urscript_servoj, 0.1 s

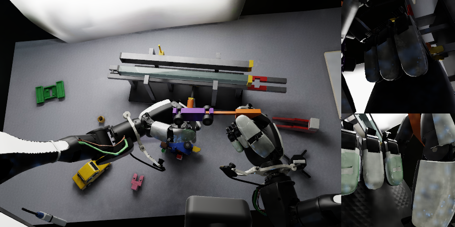R joints -66 -72 33 47 90 34, 326 -53 233, 60 3 80, -80 -4 60, 14, tips 48 92 67, 50 53 72, 23 76 8, 36 74 -7, 49 74 -22. L joints 56 -59 56 17 -49 -56, 295 49 200, -3 -75 66, 72 -47 -51, 10, tips 27 -96 61, 26 -60 64, 13 -81 2, 28 -79 -10, 44 -78 -23. Camera 142 22 852, 28 12 -95, 7 -99 -11
servoj([-1.1433, -1.2533, 0.5743, 0.8161, 1.5650, 0.5878]) # right
rq_move(218) # right
set_thumb([0.048, 0.092, 0.067]) # right
set_index([0.050, 0.053, 0.072]) # right
set_middle([0.023, 0.076, 0.008]) # right
set_ring([0.036, 0.074, -0.007]) # right
set_little([0.049, 0.074, -0.022]) # right
servoj([0.9851, -1.0258, 0.9738, 0.2929, -0.8537, -0.9847]) # left
rq_move(229) # left
set_thumb([0.027, -0.096, 0.061]) # left
set_index([0.026, -0.060, 0.064]) # left
set_middle([0.013, -0.081, 0.002]) # left
set_ring([0.028, -0.079, -0.010]) # left
set_little([0.044, -0.078, -0.023]) # left

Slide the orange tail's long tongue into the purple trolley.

servoj([-1.1269, -1.2709, 0.5792, 0.8239, 1.5678, 0.5693]) # right
rq_move(255) # right
rq_move(255) # left
set_thumb([0.027, -0.097, 0.061]) # left
